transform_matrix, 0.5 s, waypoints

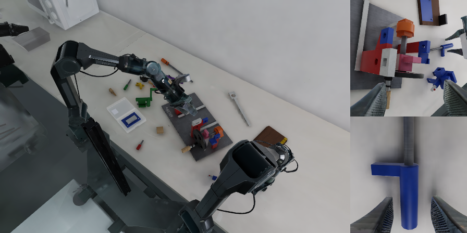R 294 -392 21, -9 -2 -100, 100 -3 -9, 40. L 286 -36 191, 21 -67 -71, -12 -74 66, 59. Camera -153 -356 907, 44 39 -81, 67 -75 0
right matrix: 0.025 0.996 -0.087 0.294 0.999 -0.027 -0.018 -0.392 -0.020 -0.086 -0.996 0.021; gripper: 0.040
left matrix: 0.970 -0.125 0.208 0.286 0.048 -0.742 -0.669 -0.036 0.238 0.659 -0.714 0.191; gripper: 0.059

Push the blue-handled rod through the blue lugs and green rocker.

right matrix: 0.027 0.995 -0.094 0.291 0.999 -0.029 -0.017 -0.392 -0.019 -0.093 -0.995 0.017; gripper: 0.041
left matrix: 0.970 -0.125 0.208 0.286 0.047 -0.742 -0.668 -0.036 0.238 0.658 -0.714 0.191; gripper: 0.060
